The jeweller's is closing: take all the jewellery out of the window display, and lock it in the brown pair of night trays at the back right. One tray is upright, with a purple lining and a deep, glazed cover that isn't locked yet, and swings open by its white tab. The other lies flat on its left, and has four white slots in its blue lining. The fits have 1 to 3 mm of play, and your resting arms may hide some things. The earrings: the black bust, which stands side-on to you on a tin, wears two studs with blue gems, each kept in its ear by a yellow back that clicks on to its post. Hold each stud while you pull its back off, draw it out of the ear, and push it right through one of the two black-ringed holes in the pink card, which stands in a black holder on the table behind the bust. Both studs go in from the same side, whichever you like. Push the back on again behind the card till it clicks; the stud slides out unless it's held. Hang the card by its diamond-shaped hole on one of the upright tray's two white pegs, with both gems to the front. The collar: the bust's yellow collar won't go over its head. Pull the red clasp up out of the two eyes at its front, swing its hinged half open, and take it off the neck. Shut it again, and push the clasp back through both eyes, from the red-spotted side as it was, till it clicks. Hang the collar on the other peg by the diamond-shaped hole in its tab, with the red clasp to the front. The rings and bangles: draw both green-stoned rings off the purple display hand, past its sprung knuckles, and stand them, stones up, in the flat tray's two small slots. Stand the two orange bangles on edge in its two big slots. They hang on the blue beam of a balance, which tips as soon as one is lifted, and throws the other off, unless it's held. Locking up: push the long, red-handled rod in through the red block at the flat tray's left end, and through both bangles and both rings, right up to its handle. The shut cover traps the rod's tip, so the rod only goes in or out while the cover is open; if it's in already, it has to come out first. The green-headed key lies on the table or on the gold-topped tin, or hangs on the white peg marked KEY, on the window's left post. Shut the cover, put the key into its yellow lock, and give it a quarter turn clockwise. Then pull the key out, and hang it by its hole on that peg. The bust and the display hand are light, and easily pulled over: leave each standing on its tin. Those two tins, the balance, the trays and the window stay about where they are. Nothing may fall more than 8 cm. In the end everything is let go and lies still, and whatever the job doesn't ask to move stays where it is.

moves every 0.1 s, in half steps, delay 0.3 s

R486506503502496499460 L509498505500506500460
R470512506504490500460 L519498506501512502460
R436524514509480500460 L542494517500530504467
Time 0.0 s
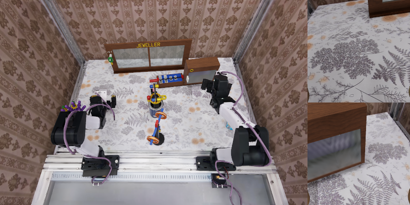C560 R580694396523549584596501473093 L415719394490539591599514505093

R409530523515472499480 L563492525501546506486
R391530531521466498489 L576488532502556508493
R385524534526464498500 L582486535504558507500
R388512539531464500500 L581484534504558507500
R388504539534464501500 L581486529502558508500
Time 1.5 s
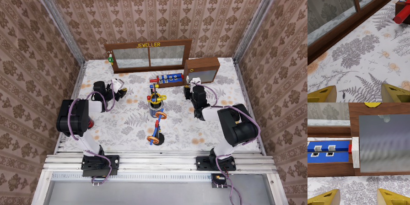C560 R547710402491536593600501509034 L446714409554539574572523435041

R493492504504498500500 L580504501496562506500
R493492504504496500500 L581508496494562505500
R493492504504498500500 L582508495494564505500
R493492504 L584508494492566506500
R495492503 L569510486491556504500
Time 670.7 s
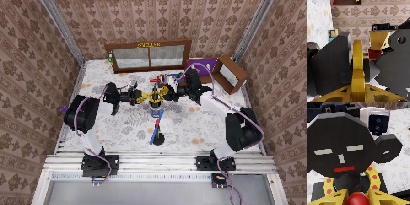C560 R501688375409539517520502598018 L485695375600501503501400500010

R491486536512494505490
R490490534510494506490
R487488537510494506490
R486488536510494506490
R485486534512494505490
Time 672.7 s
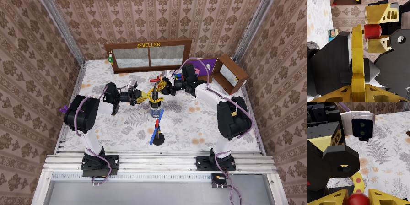C560 R498689385408536514516503599018 L485695375600501503501400500010

R486496512508496503490
R486496512506496504490
R486496512506496504490
R487496511505496502490
R487492509507496501490
R487492509507498501490
R488494508505498502490
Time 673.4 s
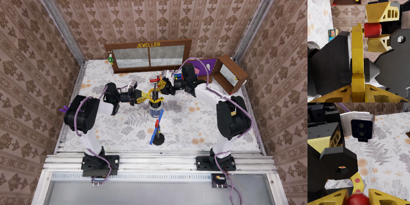C560 R497689386408536514516503599018 L485695375600501503501400500010

R490496507
R490496507505498502490
R490496507505498502490
R490496507505498502490
R490496507505498502490
R490496507505498502490
R490496507505498502490
R490498507
R492496506
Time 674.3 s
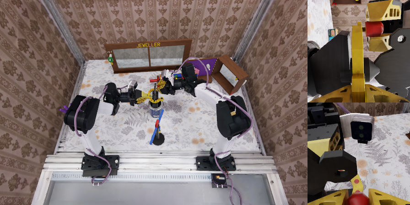C560 R497689386407535514516502599018 L485695375600501502501400500010

R495496503
R496496502
R501496502
R504496505
R506492504502498504490
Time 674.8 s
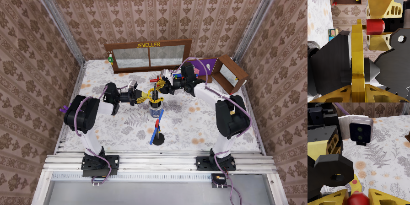C560 R496689387407534514515501599018 L485695375600501502501400500010

R508490503500496504490
R508486503499496507490
R507482501500494509490
R507478501499494512490
R507474501499494512490
R507472501499494512490
R504474500501496511490
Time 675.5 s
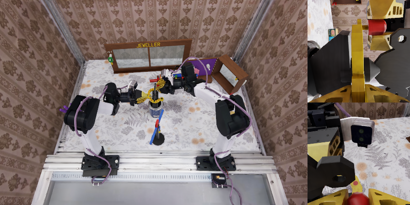C560 R496688386406533513514501599018 L485695375600501502501400500010

R504480500500496509490
R505486502
R508492503
R509494505
R509496505
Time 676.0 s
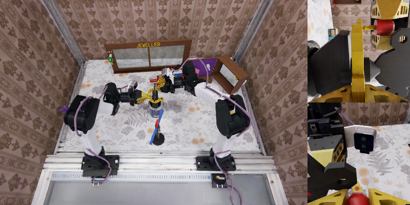C560 R496685386405528510511501599018 L485695375600501502501400500010

R510496506
R510496506
R510498506
R510498506
R510498506
R510498506
R510498506
R510498506
R507498505
R504498503
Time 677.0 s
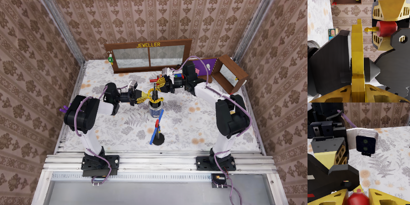C560 R496685386404527509510502600018 L485695375600501502501400500010

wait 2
R507498501
R512496501
R523494502
R533494499
R539496490500498496490
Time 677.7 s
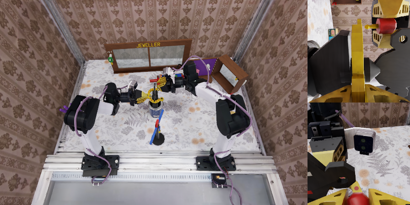C560 R497685387404527510511502599018 L485695375600501502501400500010

R541496475501496493490
R536498456502492490490
R532496442504490489490
R525494441504490489490
R523502442502490490490
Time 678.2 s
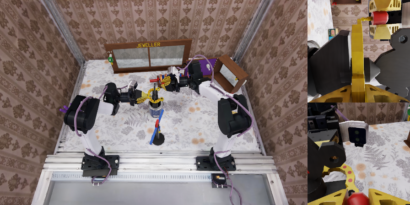C560 R504686388405528511512504599018 L485695375600501502501400500010

R521510447499492489490
R520512450497492490490
R519512453496494493490
R518510455496494493490
R515510459497494495490
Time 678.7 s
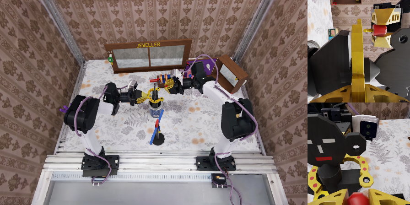C560 R507685382406533508508500600018 L485695375600501502501400500010

R514510460497494495490
R515510457496494493490
R513510458496496495490
R513508463496496495490
R511508468496498495490
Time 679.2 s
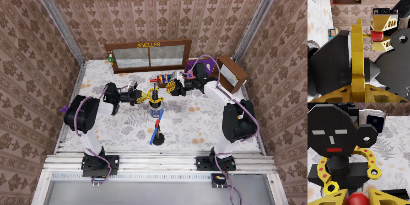C560 R509686379407535506506498600018 L485695375600501502501400500010

R508508471494498496490
R506506472
R507506474
R507506474
R506504475
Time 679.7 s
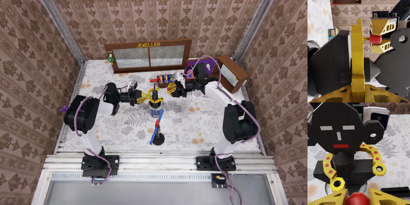C560 R510686378407536505505498600018 L485695375600501502501400500010

R506504475
R506504475
R506504475
R506504475
R506504475
R505504478
R504506485
R503506492
R501506497
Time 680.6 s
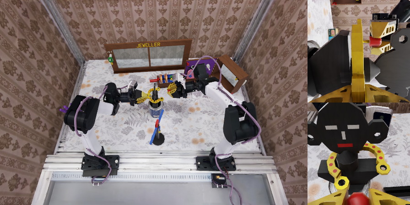C560 R511686376407537505505500600018 L485695375600501502501400500010

hold
hold
hold
L501498497
L502498495
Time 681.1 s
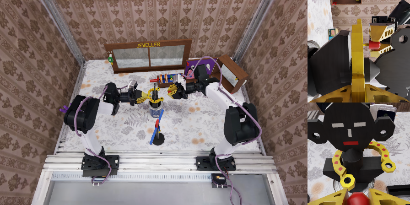C560 R511687374407537504504501600018 L485695375600501502501400500010

L502494490498496501491
L502490486
L500488482498492501491
L500494482496490502491
L498500483494490501491
L497502486492490502491
L497502488494488501491
L496500487494488501491
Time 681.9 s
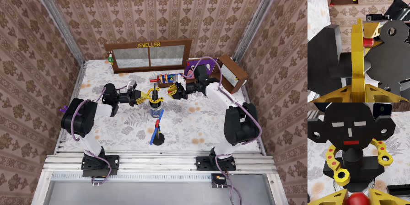C560 R511687374407537504504501600018 L484692372600500504500400498010

L496500487494490501491
L497500488494490501491
L497502490494492501491
L498506492494492501492
L502508495494494501491
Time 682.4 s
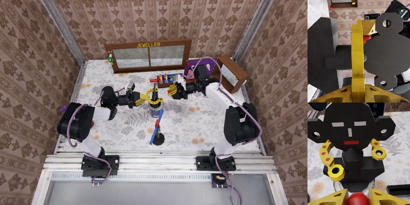C560 R511687374407537504504501600018 L483690369600500510500400499010

L503508496494496501491
L503508496495496503491
L501508497495498503491
L501506497
L501508497
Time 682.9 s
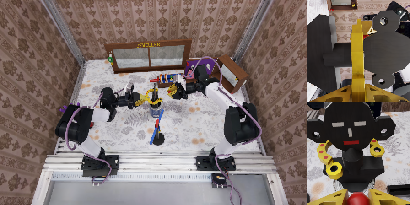C560 R511687374407537504504501600018 L483690369599500512500400499010

L501506497
L501504497
L501504497
L501504497
L503504496
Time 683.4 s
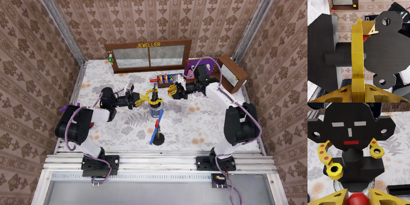C560 R511687374407537504504501600018 L482690369599501512501400501010

L501504497
L501504497
L501504497
L501504497
L501504497
L501504497
L501504497
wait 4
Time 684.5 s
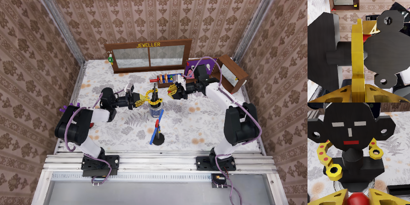C560 R511687374407537504504501600018 L483691368599502513501400502010

L498500501
L496500502
L494500501500498500491
L488500499
L486500498
L485500501
L485500501
L482500500
L481500498
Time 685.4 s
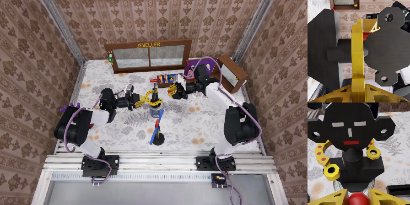C560 R511687374407537504504501600018 L482691367599502513502400502010

L481498498
L485500496
L487500495
L490500494
L491498495
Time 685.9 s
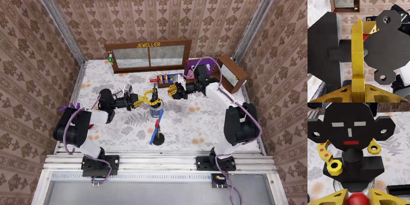C560 R511687374407537504504501600018 L480691368599502516502400501010

L493498495
L493500495
L493500495
L493500495
L493500495
L494500496
L494500496
L494500496
L495500498
L495500498
